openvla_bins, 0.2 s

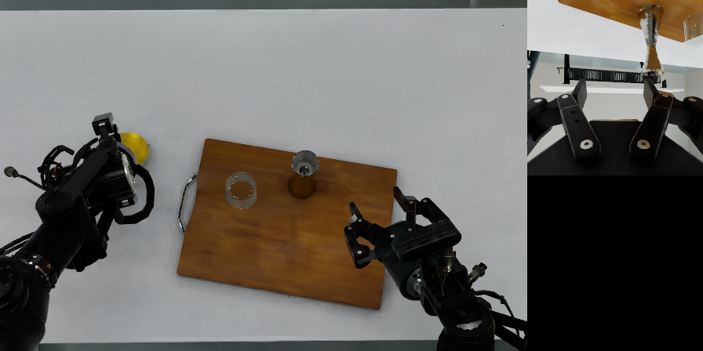R 161 37 1078, -29 -59 75, -94 32 -11, 65. L -240 -34 1249, -9 -16 98, -25 -95 -18, 87. Camera 1209, 0 -31 -95

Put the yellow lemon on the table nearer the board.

128 128 128 128 128 128 194 128 128 128 128 128 128 254
